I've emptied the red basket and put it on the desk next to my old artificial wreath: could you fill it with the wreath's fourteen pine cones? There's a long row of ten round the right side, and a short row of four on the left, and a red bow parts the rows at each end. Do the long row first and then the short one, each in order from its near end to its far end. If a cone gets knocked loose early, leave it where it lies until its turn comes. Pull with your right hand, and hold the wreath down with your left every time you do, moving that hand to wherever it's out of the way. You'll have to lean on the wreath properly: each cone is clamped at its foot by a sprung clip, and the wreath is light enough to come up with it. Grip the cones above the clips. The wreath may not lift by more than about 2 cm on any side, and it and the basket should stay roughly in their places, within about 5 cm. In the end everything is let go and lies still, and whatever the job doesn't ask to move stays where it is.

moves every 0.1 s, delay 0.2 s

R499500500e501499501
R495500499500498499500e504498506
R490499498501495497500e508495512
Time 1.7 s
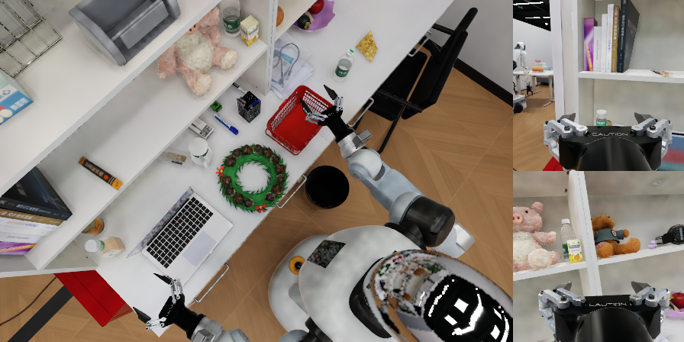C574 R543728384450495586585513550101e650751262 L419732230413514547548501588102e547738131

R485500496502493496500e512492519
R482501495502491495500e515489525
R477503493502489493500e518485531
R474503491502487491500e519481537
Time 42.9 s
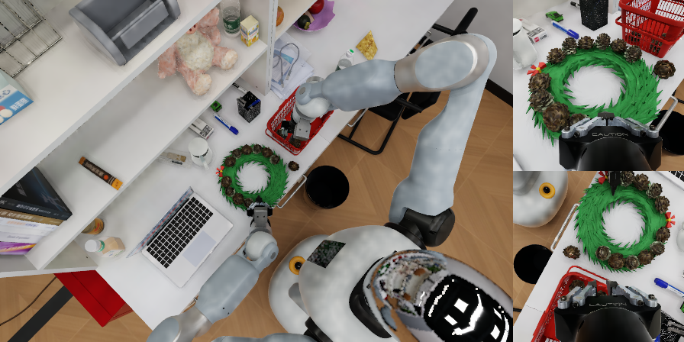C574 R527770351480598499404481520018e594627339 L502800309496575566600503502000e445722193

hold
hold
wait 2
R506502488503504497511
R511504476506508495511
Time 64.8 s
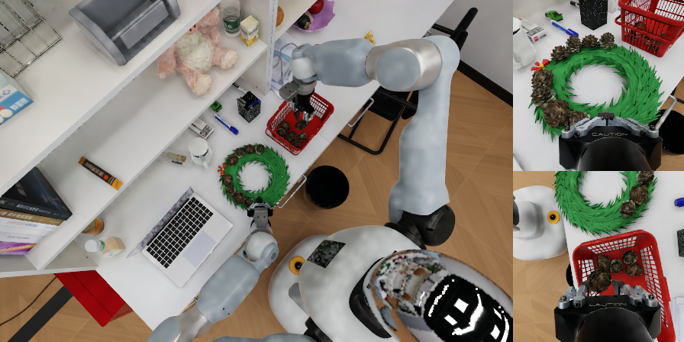C574 R543769371508598483432517571039e579632341 L502800308497575566600503502000e446722193

R511500512498494499490
R504500505
hold
hold
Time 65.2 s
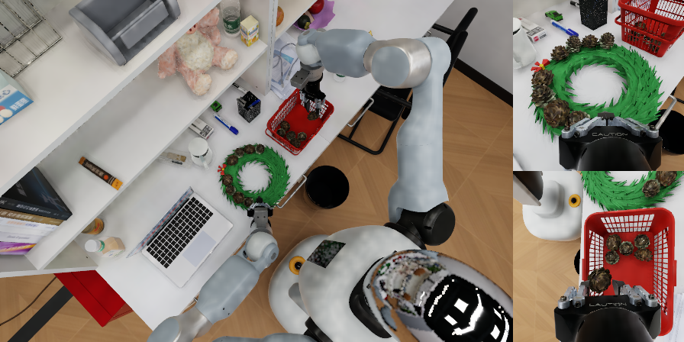C574 R552770379514597479422524559039e579638346 L502800308497575566600503502000e446722193

R501512501
R501524502500501500490
R502547500
R500562500
R502560497
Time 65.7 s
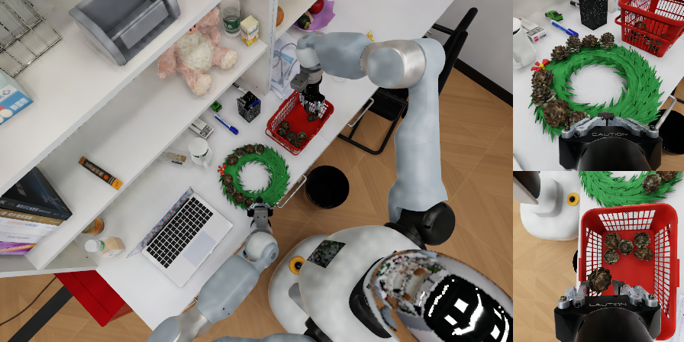C574 R552777380513597479423523559039e578642347 L502800308497575566600503502000e446722193

R501550499
R499535501
R499526500
R498513500500500500514
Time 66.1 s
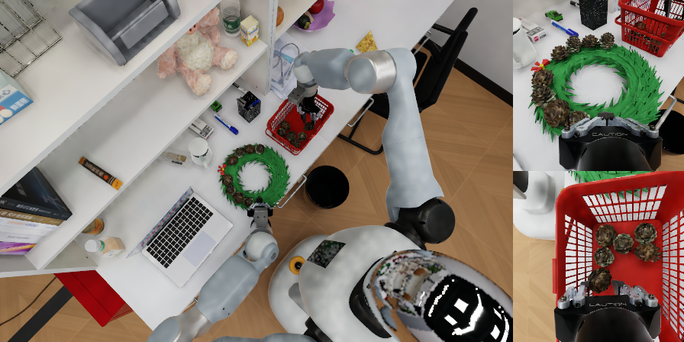C574 R553798380514597479423524559039e572656352 L502800308497575566600503502000e446722193

R498504499500500500508
R497500500500500500506
R497500500
R498500500
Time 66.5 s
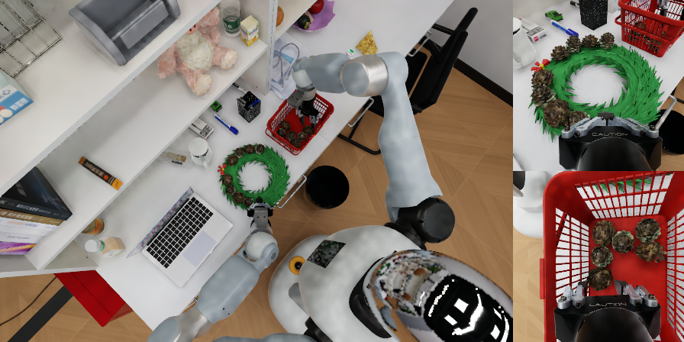C574 R553803380514597479423524559047e571660353 L502800308497575566600503502000e446722193

hold
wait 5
R500488500501501501500
R500476500
R500453501501503501500
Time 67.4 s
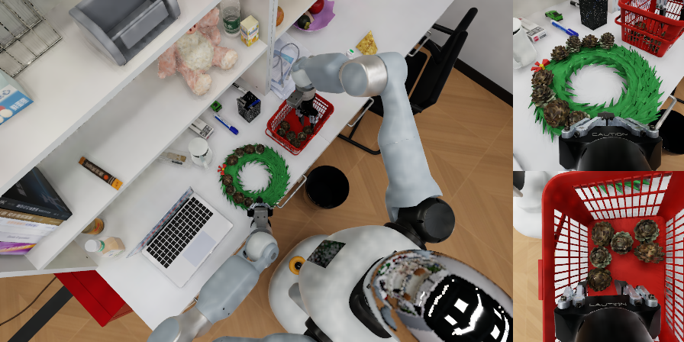C574 R553802379514597479423524559047e571659353 L502800308497575566600503502000e446722193

R502438501502505501500
R489435497504507503500
R480440489504510503500
R461465478505513504500
